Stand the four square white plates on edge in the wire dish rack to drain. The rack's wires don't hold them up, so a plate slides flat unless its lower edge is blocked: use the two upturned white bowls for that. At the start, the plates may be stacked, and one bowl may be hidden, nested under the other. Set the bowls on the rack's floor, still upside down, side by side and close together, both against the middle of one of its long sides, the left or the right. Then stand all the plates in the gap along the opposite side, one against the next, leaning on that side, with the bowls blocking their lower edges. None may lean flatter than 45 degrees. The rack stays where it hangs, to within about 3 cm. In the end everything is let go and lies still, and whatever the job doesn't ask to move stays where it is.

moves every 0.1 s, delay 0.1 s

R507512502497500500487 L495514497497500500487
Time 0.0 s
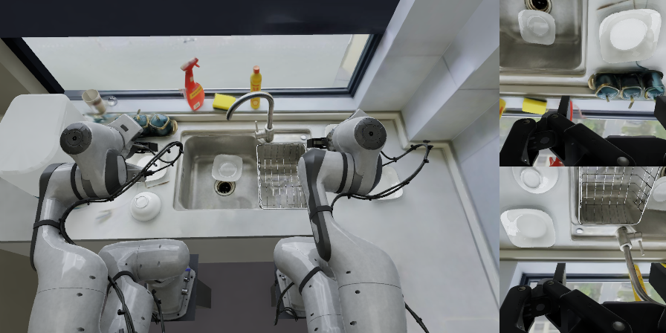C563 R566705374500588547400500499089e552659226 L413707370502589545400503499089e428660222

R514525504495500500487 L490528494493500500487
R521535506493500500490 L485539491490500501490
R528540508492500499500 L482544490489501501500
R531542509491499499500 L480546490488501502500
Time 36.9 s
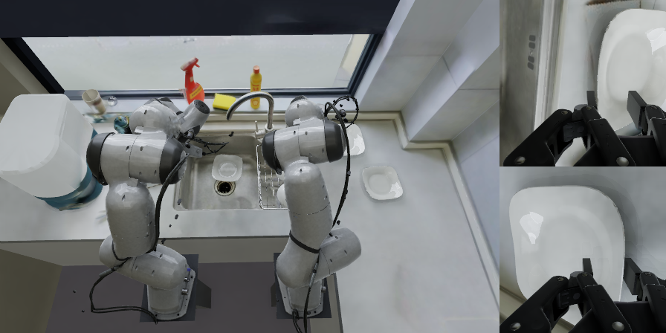C563 R599794434557582501418557495039e538664348 L411783409445583490418444486040e439647329

R501507506
R501505504
R500503502500500501460
R499501501500500501460
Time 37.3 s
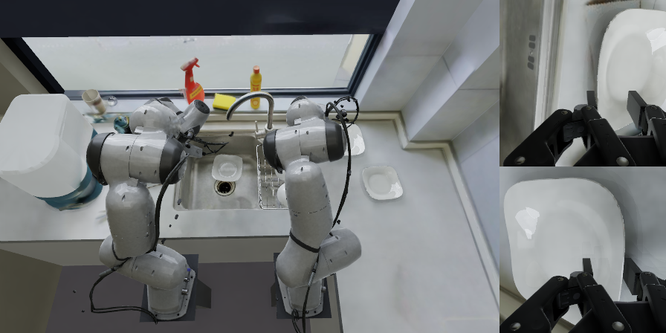C563 R600796435556583503418556496038e538665349 L411783409445583490418444486040e439647329

R498500500500500501464
R498500500500501500474
R500499499500500500484
R500499499500500500487
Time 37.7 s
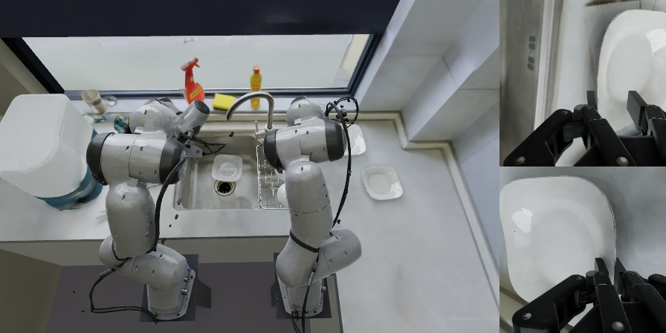C563 R599796436556583503417556496012e538665350 L411783408445583489419444486040e439647329

R500499499500500500488
R500499499500500500488
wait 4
R501490498
R502482498
R503474498
R502468497
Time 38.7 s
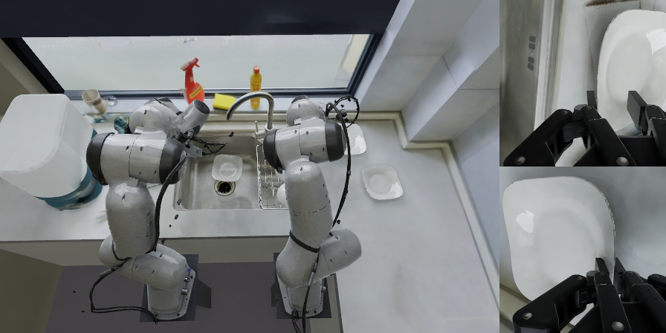C563 R600794437556583504417556497010e539664349 L411783408445583489418444486040e439647329

R502463495
R500461492497500501491
R488451487498500506493
R475442481498500511494
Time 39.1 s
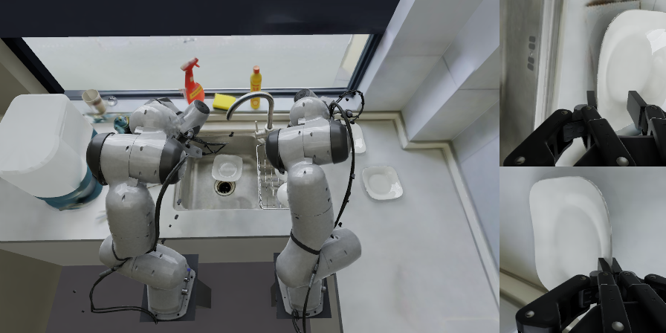C563 R602784438556583504417556498004e541659344 L411783408445583489418444486040e439647329

R460436474499500518500
R450430468500500523500
R461445472500499519500
R461444469500499520496
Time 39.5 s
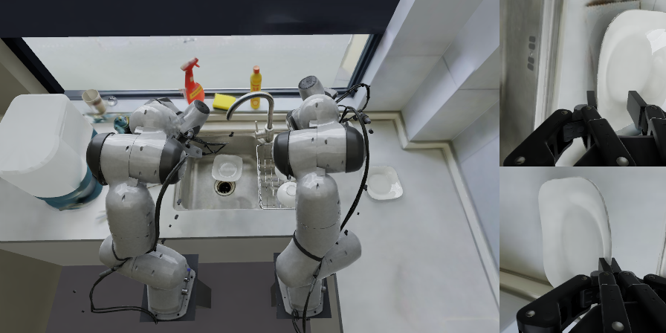C563 R591769435540591505409540499004e545649333 L411783408445583489418444486040e439647329

R458443468500499521496
R467457473499498516496
R479468480499498510496
R490481484499498505496
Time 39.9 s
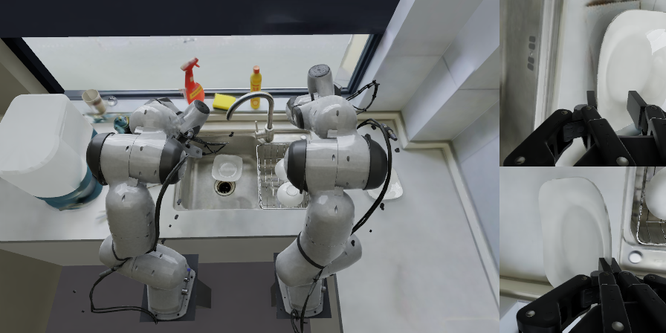C563 R581757430525597505403525499004e550641322 L411783408445583489419444486040e439647329

R496491488499499502496
R498494490
R498494492
R499492494
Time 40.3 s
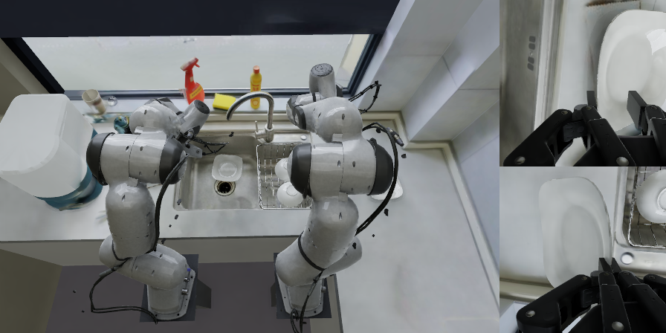C563 R581756428523597505403523499004e551640319 L411783408445583489419444486040e439647329

R500492495
R501493497
R502497498
hold
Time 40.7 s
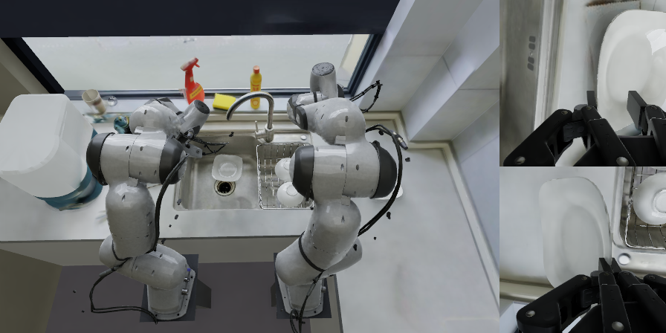C563 R580754426522597505402522499004e551639317 L411783408445583489419444486040e439647329

R502502500
R502502501
R502501502
R501501502
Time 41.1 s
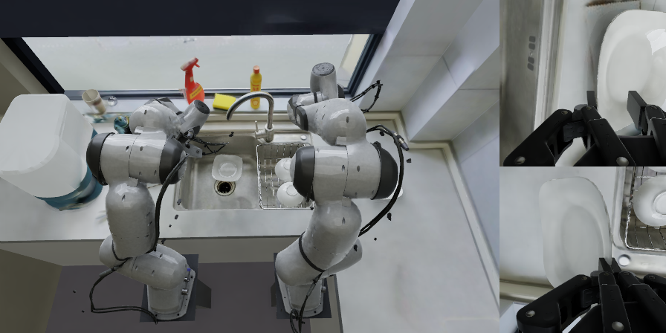C563 R580754426522597505403522498004e552639316 L411783408445583489419444486040e439647329

R501501502
R501501502
R501501502
R501501502
R501501502
R490501492500500503496
R479501481500500506496
R469500470500501509496
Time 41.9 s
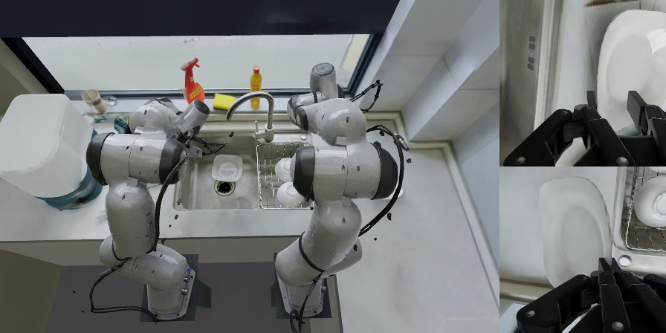C563 R580754426522597504403523497004e552638316 L411783408445583489419444486040e439647329

R469498471500501510496
R465495466501501512496
R462494463501501513496
R458494459501501514496
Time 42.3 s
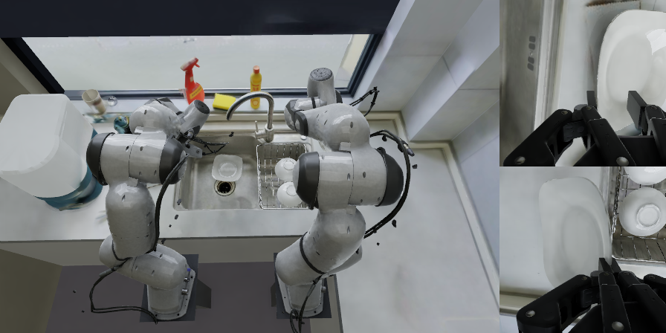C563 R573755418516599503401516498004e553636310 L411783408445583489419444486040e439647329

R463495465501501513496
R461496465501500513496
R458498466501500513496
R454500464501500513496
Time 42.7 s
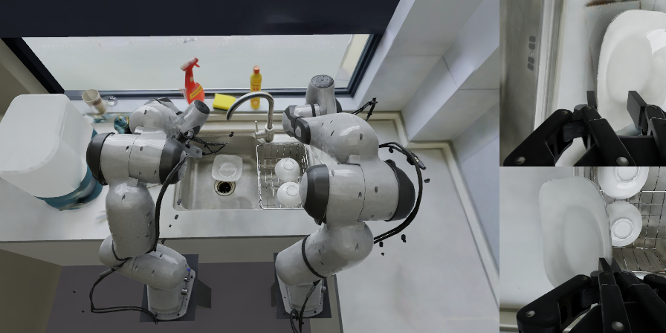C563 R564755408507600502400507498004e555634302 L411783408445583489419444486040e439647329

R460500471501500511496
R458504476501500510496
R455508480502501509496
R450512483502501509496
